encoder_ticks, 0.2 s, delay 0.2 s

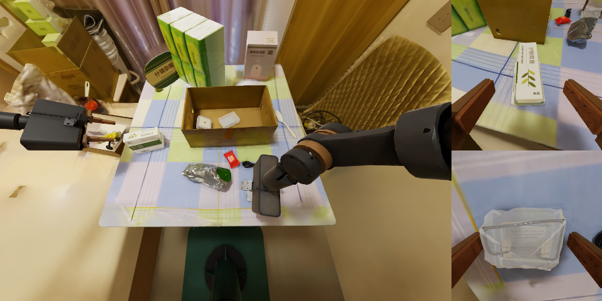R joints 80 112 110 103 -5 23 -48, 398 -104 43, 0 1 -100, 99 -13 0, 72. L joints -110 25 112 -115 -5 -40 -55, 582 386 136, 22 -78 -58, -96 -26 -2, 60. Base. Head 0 66. Camera 346 -2 495, 41 0 -91, 0 -100 0
2954,3327,3304,3222,1992,2309,1503,72,795,2332,3318,735,1988,1590,1425,60,0,0,2048,2047,2798

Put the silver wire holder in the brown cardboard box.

2947,3330,3301,3221,1992,2303,1503,72,795,2332,3318,735,1988,1590,1425,60,0,0,2048,2047,2798
